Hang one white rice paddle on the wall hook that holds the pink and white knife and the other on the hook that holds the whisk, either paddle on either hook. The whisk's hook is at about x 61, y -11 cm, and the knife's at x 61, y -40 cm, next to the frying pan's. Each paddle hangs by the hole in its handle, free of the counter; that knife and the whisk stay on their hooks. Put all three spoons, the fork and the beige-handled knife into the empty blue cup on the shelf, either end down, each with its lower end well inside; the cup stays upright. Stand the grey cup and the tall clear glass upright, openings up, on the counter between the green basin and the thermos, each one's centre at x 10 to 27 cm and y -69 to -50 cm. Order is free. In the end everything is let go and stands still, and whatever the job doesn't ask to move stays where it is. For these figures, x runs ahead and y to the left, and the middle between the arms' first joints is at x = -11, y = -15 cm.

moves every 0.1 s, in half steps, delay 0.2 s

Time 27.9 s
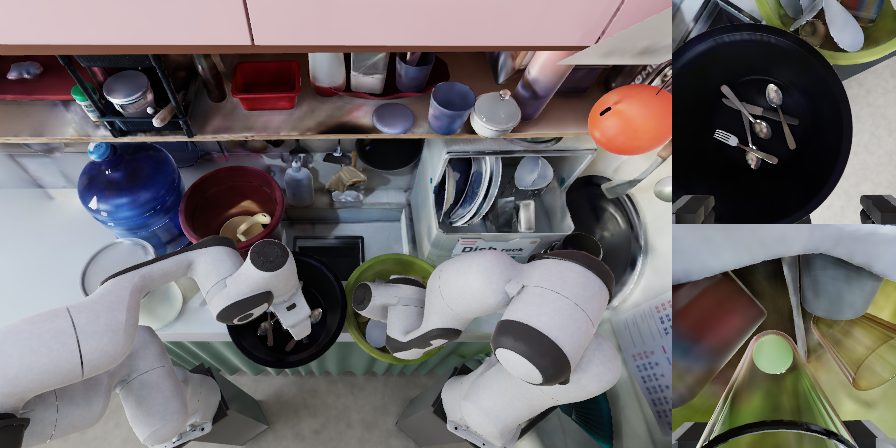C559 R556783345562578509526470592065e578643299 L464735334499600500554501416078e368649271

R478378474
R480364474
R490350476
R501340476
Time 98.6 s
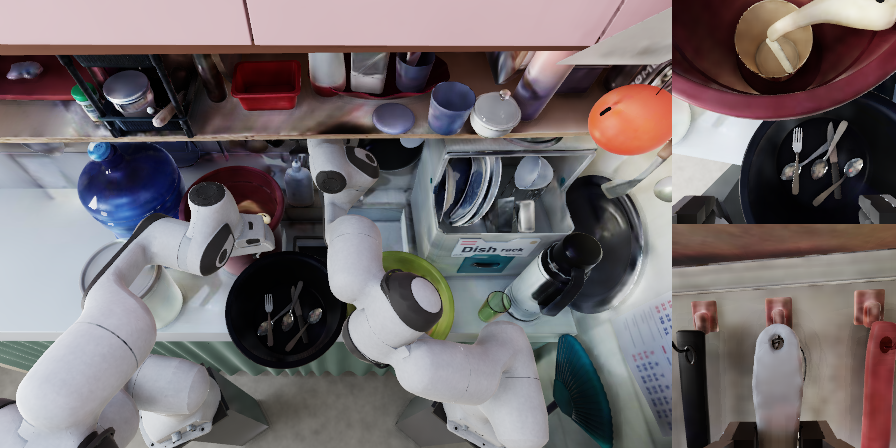C559 R485690462488513598599504511021e521683311 L433731365500600500598500518077e397650254

R496496502498502494500
R498494501
R500494500
R502494499
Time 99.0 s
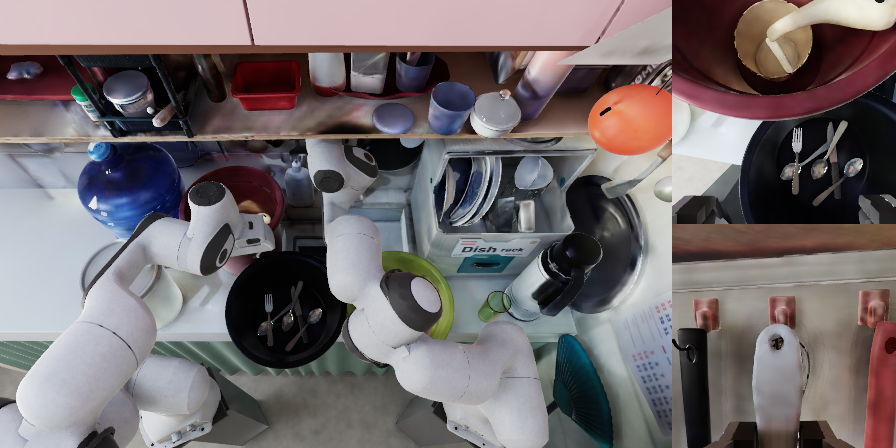C559 R484690462489514598599502511021e521683311 L433731365500600500598500518077e397650254

R504494500
R504496498
R504496498
R501496497
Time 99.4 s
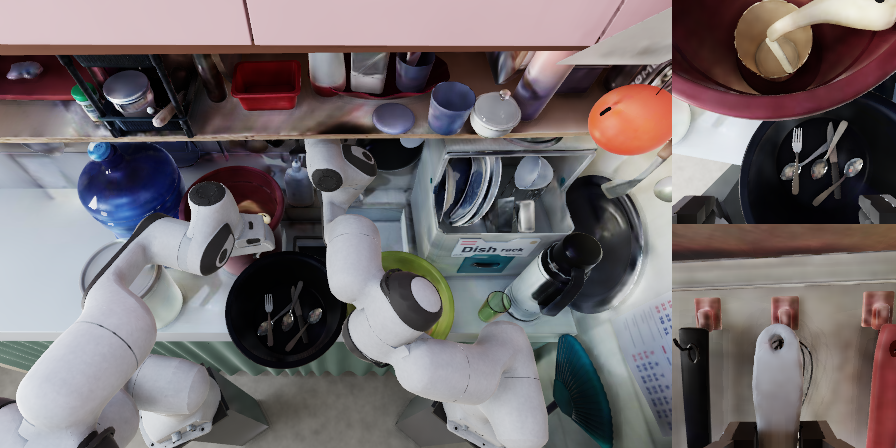C559 R484690463490514598599501510021e521683312 L433731365500600500598500518077e397650254

R501498497
hold
hold
hold
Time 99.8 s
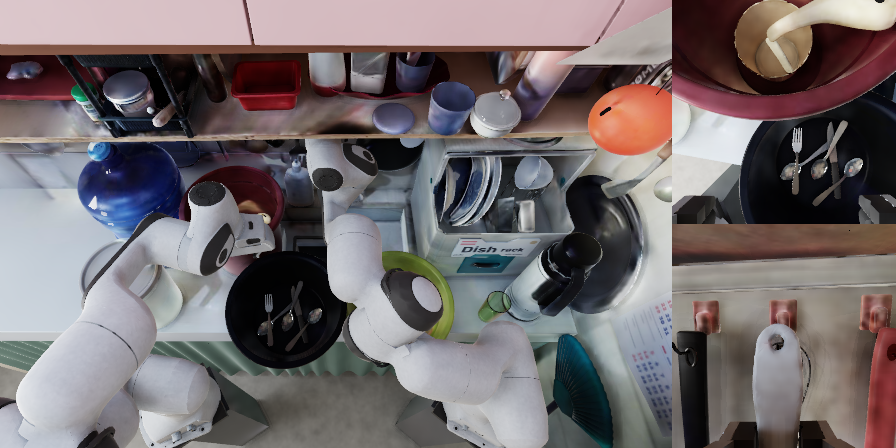C559 R484689463490514598599501510021e521683312 L433731365500600500598500518077e397650254

R499504498
R499504498
R498508501
R498510505
R497512508
R497512512
R497512514
R497510519
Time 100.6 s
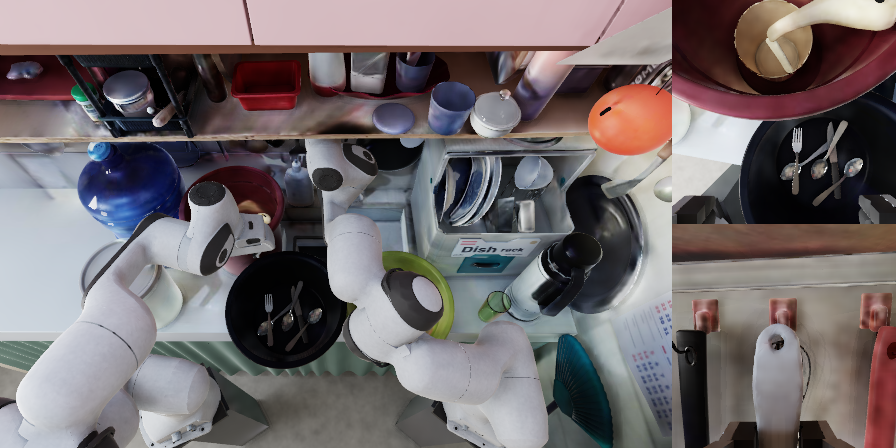C559 R484690463490515598599501510021e521682312 L433731365500600500598500518077e397650254

R497508519
R495510519
R494510518
R494512518
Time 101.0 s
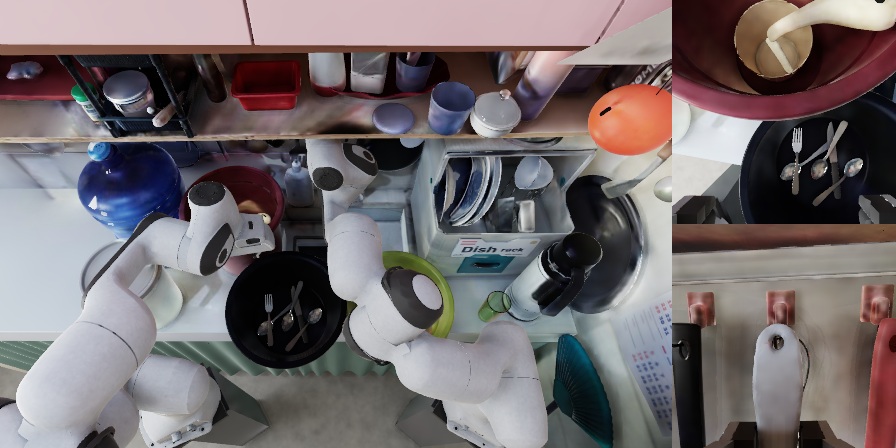C559 R485691464490515598599502510021e522683313 L433731365500600500598500518077e397650254

R494514518
R494514518
R494512516
R493508514
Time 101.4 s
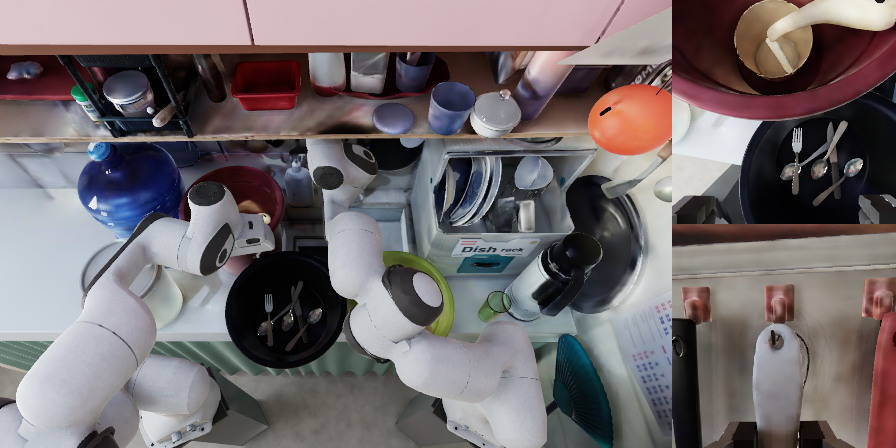C559 R485692465490516598599502510021e522683314 L433731365500600500598500518077e397650254

R493508514
R492506512
R494506511
R497506508
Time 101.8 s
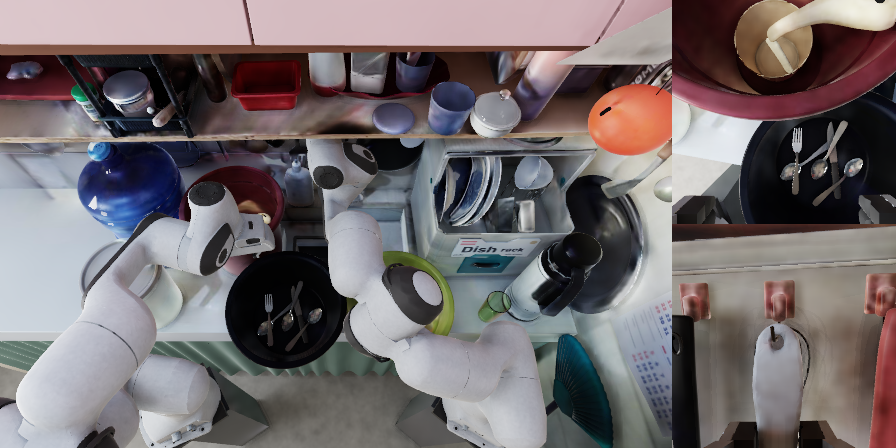C559 R484693465490516598599501510021e522684315 L433731365500600500598500518077e397650254

R498502505
hold
hold
hold
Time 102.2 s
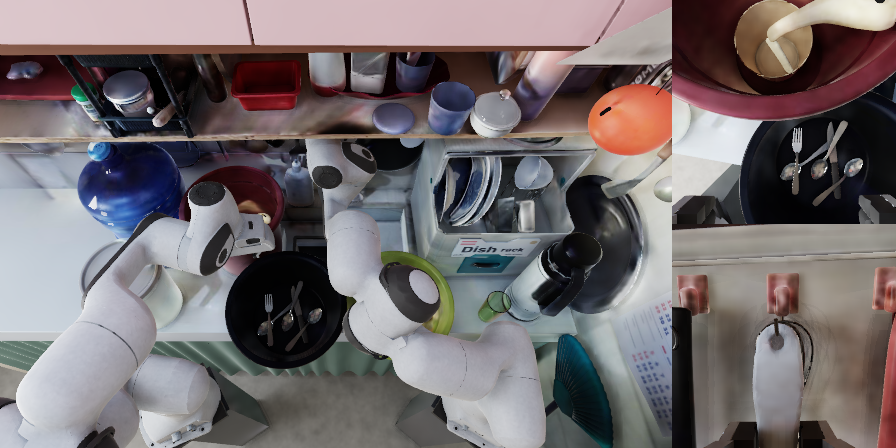C559 R484693467490515598599501510021e521685316 L433731365500600500598500518077e397650254

hold
hold
hold
R499498498501500502516
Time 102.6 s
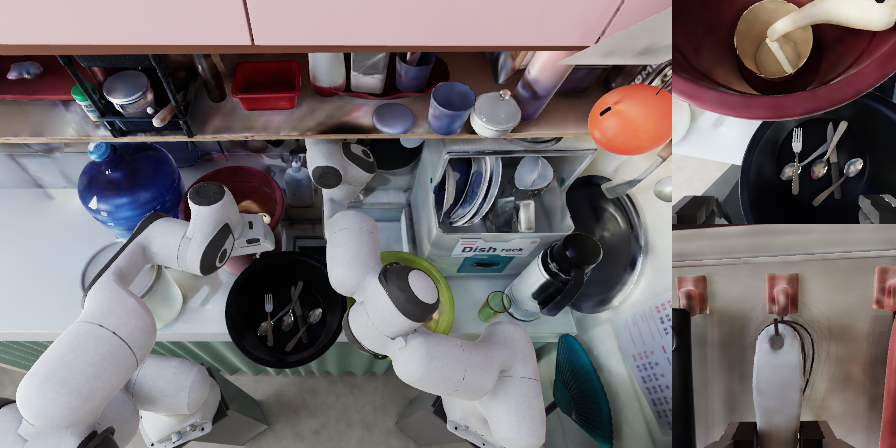C559 R484694467490515598600501510021e521685316 L433731365500600500598500518077e397650254

R499498498500500500516
R501500497500500500512
hold
hold
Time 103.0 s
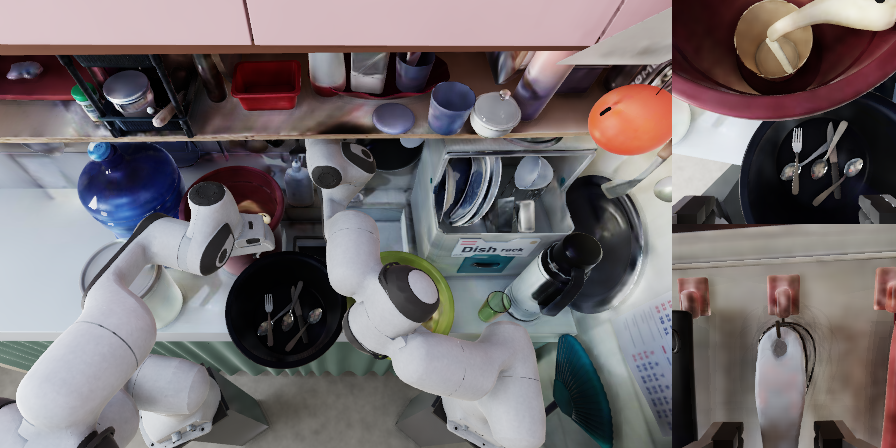C559 R484693467490514598599502510037e521685316 L433731365500600500598500518077e397650254

hold
hold
hold
R504500483
